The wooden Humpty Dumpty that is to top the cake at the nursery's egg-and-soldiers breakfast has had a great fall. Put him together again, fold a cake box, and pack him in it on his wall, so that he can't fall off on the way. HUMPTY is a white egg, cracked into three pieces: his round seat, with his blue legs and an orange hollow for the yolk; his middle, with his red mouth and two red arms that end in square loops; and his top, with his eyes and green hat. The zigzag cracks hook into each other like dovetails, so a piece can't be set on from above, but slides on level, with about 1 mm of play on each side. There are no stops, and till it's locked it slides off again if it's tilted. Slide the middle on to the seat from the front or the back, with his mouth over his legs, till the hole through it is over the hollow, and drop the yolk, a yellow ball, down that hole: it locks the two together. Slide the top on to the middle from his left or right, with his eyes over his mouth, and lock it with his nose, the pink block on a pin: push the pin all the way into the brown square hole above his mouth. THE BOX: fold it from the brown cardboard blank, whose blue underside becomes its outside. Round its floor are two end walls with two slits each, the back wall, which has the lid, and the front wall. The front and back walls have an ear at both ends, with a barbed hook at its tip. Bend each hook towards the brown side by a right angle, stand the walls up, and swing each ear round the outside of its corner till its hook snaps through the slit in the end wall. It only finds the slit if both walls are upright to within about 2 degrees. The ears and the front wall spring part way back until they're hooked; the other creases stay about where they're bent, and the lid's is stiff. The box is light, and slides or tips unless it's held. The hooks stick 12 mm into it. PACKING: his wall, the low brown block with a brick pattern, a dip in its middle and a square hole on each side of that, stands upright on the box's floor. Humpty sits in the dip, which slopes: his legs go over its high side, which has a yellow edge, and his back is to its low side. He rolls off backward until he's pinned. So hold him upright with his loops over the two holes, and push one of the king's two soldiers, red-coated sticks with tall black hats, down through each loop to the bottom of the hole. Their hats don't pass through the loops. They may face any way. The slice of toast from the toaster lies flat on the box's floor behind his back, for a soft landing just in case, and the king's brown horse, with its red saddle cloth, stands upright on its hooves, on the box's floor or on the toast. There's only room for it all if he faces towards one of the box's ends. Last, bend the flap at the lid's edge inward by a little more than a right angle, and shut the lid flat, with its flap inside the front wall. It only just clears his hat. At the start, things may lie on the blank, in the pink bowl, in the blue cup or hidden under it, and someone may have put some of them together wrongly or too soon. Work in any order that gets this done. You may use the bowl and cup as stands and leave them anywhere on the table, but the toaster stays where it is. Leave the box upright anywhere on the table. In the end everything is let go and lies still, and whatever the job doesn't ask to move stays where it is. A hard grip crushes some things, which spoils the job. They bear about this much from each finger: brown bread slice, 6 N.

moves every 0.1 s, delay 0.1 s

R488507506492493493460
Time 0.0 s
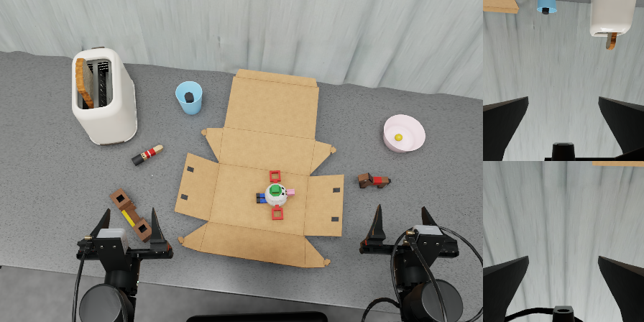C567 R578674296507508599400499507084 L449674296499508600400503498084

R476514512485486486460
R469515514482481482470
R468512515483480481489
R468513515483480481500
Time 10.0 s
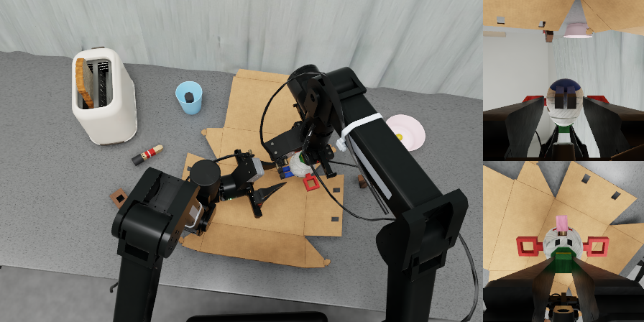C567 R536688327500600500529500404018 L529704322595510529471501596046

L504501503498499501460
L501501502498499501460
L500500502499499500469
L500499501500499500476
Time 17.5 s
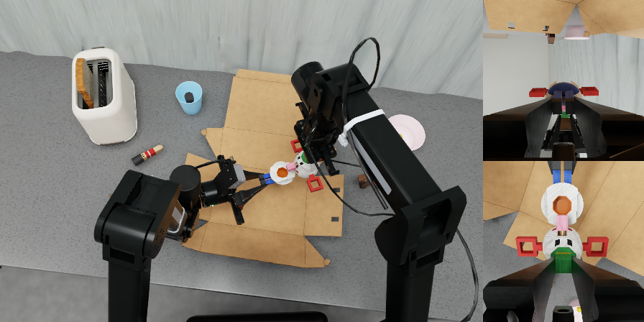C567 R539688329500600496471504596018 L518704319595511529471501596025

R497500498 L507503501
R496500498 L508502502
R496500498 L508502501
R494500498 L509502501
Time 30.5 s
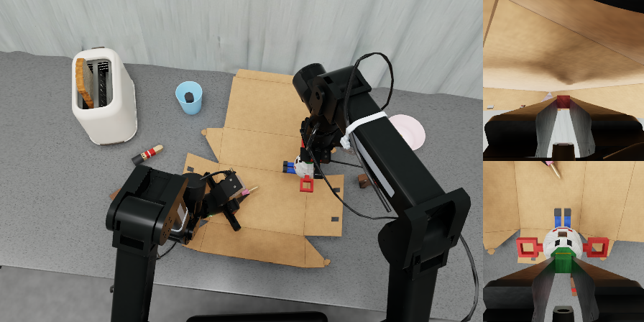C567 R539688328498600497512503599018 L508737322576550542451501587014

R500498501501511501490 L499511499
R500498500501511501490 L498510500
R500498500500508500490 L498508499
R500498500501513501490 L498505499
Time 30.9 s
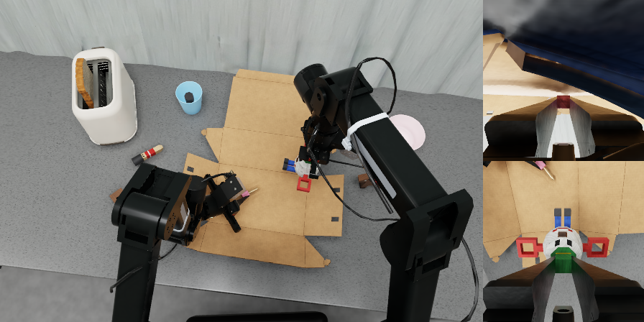C567 R539688328498600499525502597018 L508740322576550542451501587014

R501499500501518501490 L498504499
R501499501501522501490 L498503499499498501518
R501498501501523501490 L498503499499498501518
R501498500501523501490 L498503499499498501514
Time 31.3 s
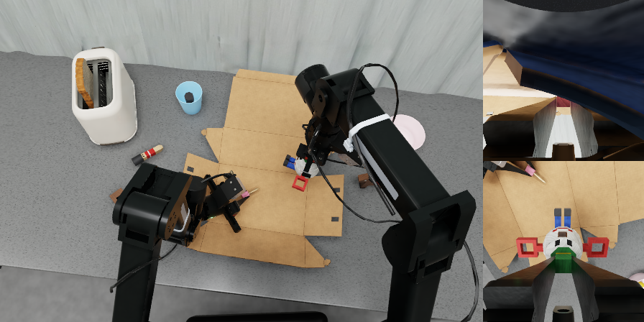C567 R540688328497600500547501588018 L508741322576550543451501587029

R501498500501523501490 L499503499
R501498501501524502490 L499503499
R501498501501524502490 L499502499
R501498501501523502490
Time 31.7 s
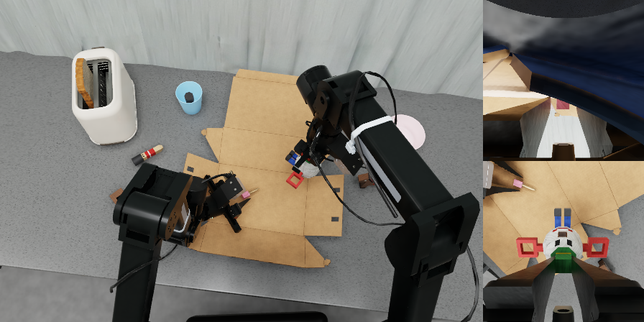C567 R540688328497600502567501574018 L507741322575550543450501586030

R500498500501523502490
R500499500501515502490
R499499500500507501490
R499498500
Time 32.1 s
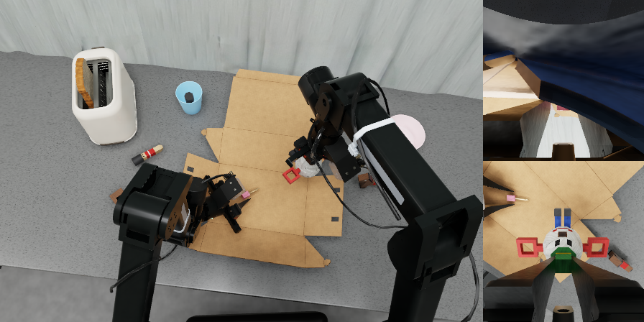C567 R541688328497600504582500557018 L507741322575550543449501586030

R499498499
R498499499
R498499499
R499499499
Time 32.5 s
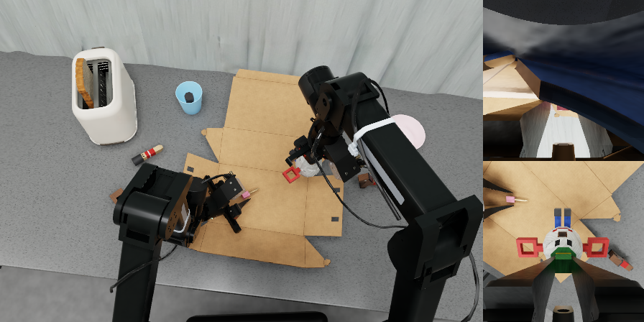C567 R541688328497600504583500556018 L507741322575550543449501586030

hold
hold
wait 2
L485487491
L470473483
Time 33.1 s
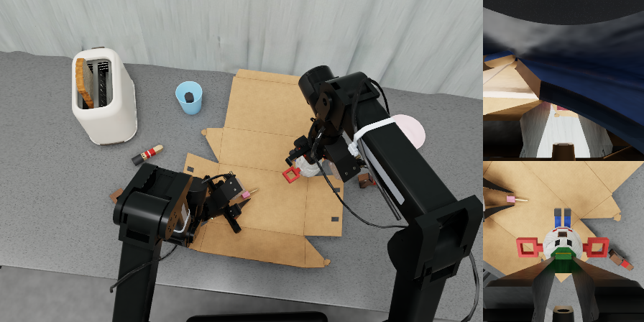C567 R541688328497600504583501556018 L505741320574551543449503586030

L488457491504500497520
L514449500508500495520
L531447502509499493510
L532447504510497491500
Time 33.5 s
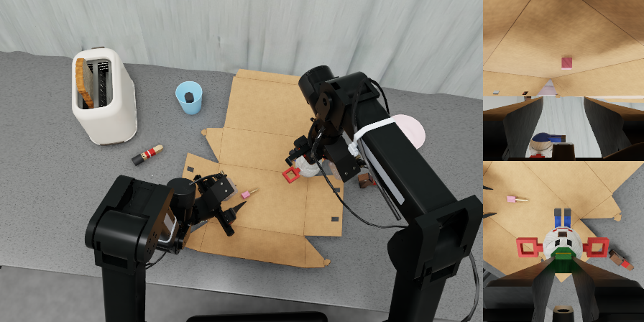C567 R541687328497600504583501556018 L506723318576544548448498585049

L533449502510497488500
L535448499509497486500
L532455495508497485500
L529462492507498484500
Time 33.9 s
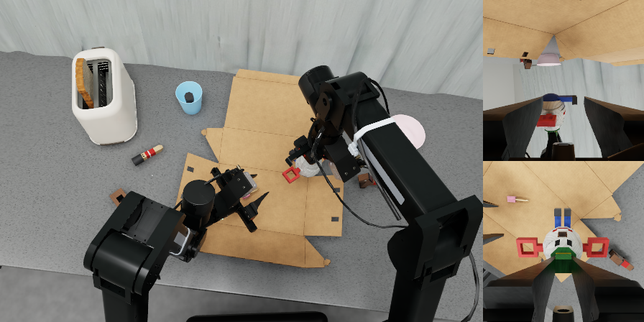C567 R541687328497600504583501556018 L520705318580526554445496583049

L521473493506498487500
L515479495505499489500
L507487499503499494500
L503493500501499497500
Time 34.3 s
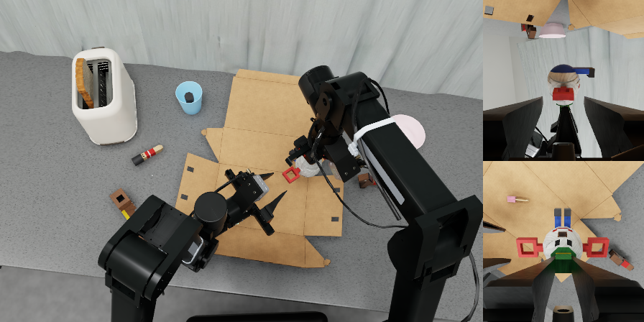C567 R541687328497600504583501556018 L526698315582512556444498583049

L501497501
L501497501
L501497500
L501497500
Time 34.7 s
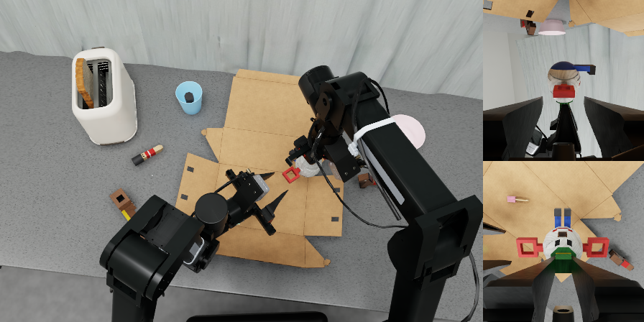C567 R541687328497600504583501556018 L526698316582512556443499582049

L501497500
L500497501
L500498501
hold
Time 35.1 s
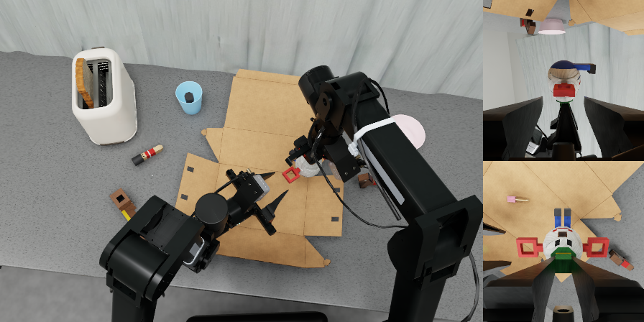C567 R541687328497600504583501556018 L526697316582512557443498582049

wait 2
L507500504
L512501508
L513504508
L510507506
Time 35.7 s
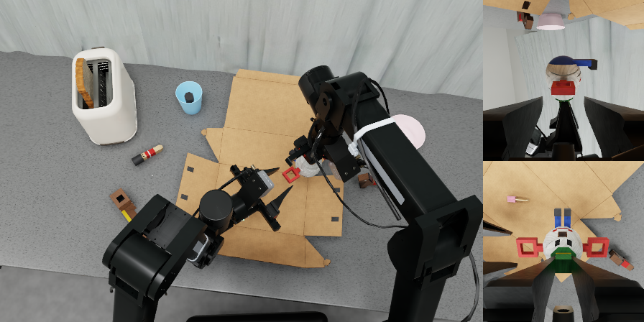C567 R541687328497600504583501556018 L529696318582510557443498582049

L509507505
L506506503
L505506503
L505505504
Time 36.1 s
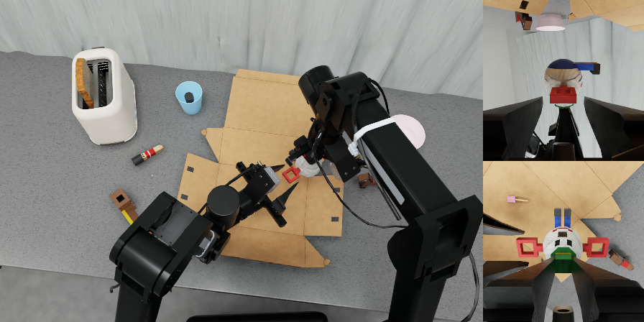C567 R541687328497600504583501556018 L532696320582510557443498582049

L506506504
L507506503
L505506501
L502505500499500501460
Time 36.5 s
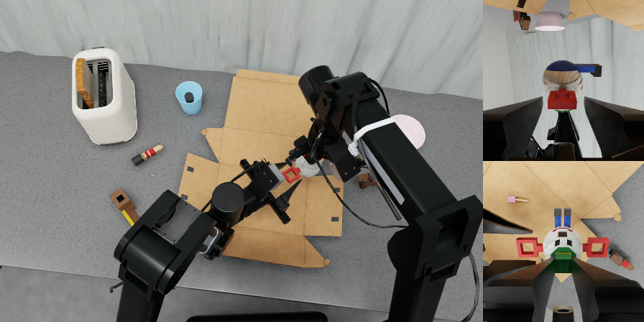C567 R541687328497600504583501556018 L535697322582510557443498582049

L500505500499500501460
L500504500499500501465
L500504500499500501472
L500504500499500501472
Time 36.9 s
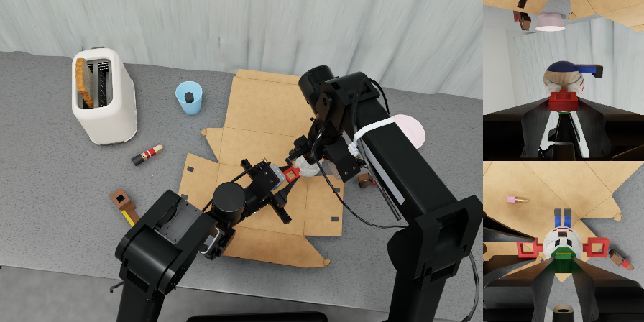C567 R541687328497600504583501556018 L535697322582510557443498582029

L500504500499500501472
L500504500
L499504500
L499503500
L499503499
L499503499
L499502500
L499502500
L499503500
L500502500
R502501501502500502490
R504502502503500504490
R509501506503500503490
R514499510
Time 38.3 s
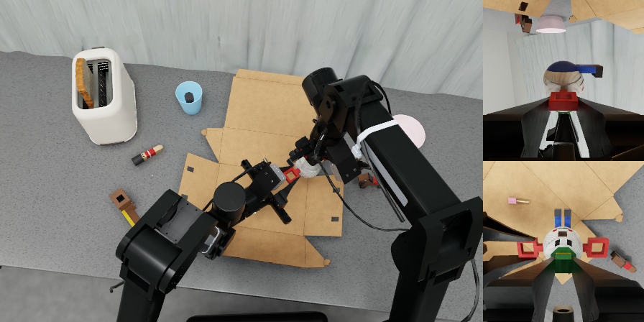C567 R541688328493600504583503556018 L535698322582511556444498583029

R521499514
R526499518503500498490
R533499521503501497490
R539499524505502494490 L498501498
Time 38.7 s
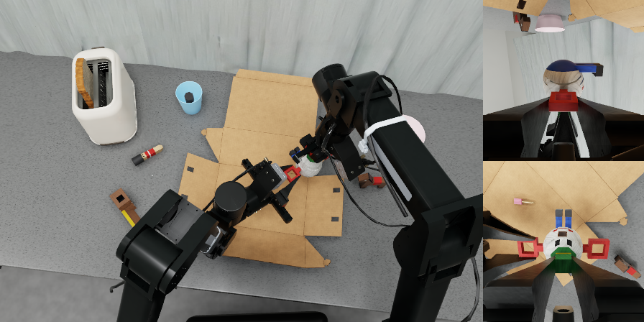C567 R543689330486599501581511557018 L535697322581511557443498582029

R547501526506501492490 L498502498
R546503524505499493490 L499502499
R541513509504496494490 L499502500
R532523493502494496490 L500497501
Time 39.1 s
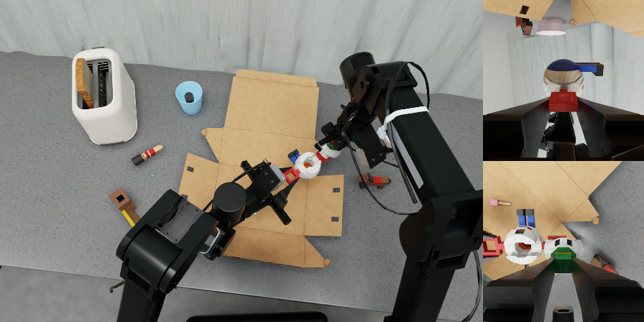C567 R559690337491599506583504556018 L534701321581516557443500582029

R521529483500491498490 L503486501504501497490
R513518492501493499490 L503487501504501497490
R514518492502494499490 L502491501503501498490
R516523487502493499490 L501495500
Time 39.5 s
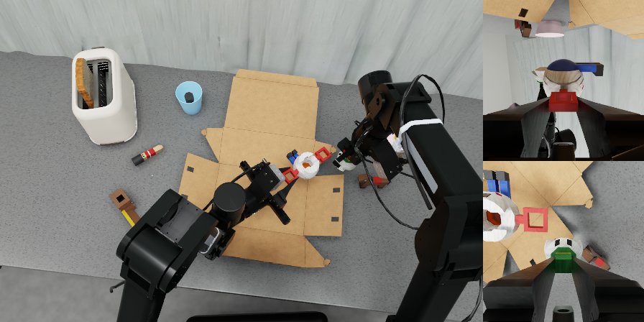C567 R565698331491600504577504563018 L534699322581513557443499582029

R521528483501492498490 L501498499
R515518492502494498490
R515518492502493499490
R518523487502492499490
